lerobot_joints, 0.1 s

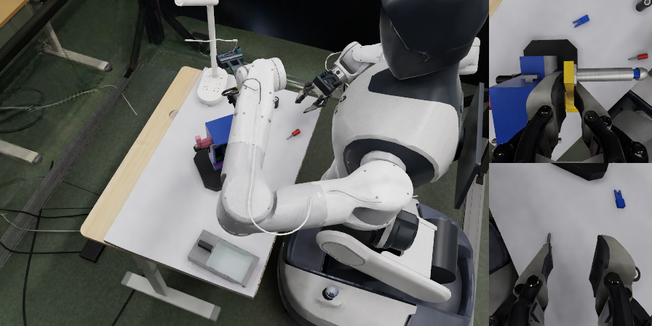R joints -155 -46 124 -133 -73 -42 -1, 264 -219 117, 54 72 -44, 84 -47 27, 39. L joints -6 -57 -8 -112 -6 31 -66, 409 -11 316, 37 -38 -85, -72 -69 -1, 7. Camera 110 743 1244, 19 -51 -84, -94 -35 0
{"right_j1.pos": -154.7, "right_j2.pos": -46.0, "right_j3.pos": 124.3, "right_j4.pos": -133.2, "right_j5.pos": -73.4, "right_j6.pos": -42.2, "right_j7.pos": -1.1, "right_grip.pos": 31, "left_j1.pos": -5.8, "left_j2.pos": -56.5, "left_j3.pos": -8.3, "left_j4.pos": -112.1, "left_j5.pos": -5.6, "left_j6.pos": 30.9, "left_j7.pos": -66.2, "left_grip.pos": 5}

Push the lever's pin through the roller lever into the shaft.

{"right_j1.pos": -156.6, "right_j2.pos": -44.6, "right_j3.pos": 123.8, "right_j4.pos": -133.3, "right_j5.pos": -68.6, "right_j6.pos": -40.9, "right_j7.pos": 5.1, "right_grip.pos": 32, "left_j1.pos": -5.8, "left_j2.pos": -56.5, "left_j3.pos": -8.3, "left_j4.pos": -112.1, "left_j5.pos": -5.6, "left_j6.pos": 30.9, "left_j7.pos": -66.2, "left_grip.pos": 0}
